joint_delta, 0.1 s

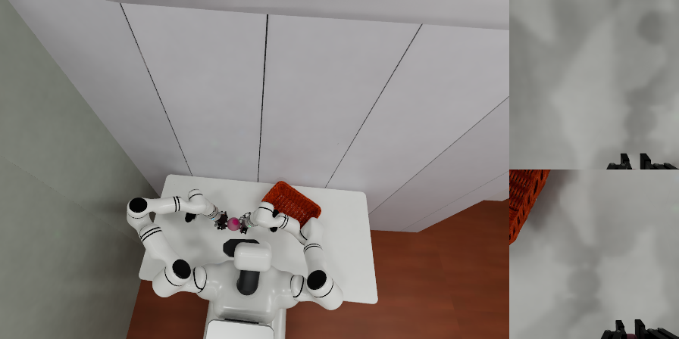R joints 66 114 -113 -94 -129 -100 351, 283 57 173, 9 30 -95, -99 9 -6, 17. L joints -62 -60 -30 -105 -95 53 35, 290 135 174, 4 -27 -96, 99 -9 6, 17. Camera -91 -12 1444, 48 2 -88, 7 -100 1

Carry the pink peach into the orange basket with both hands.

R492465522446503468506499 L448490486501507511461499
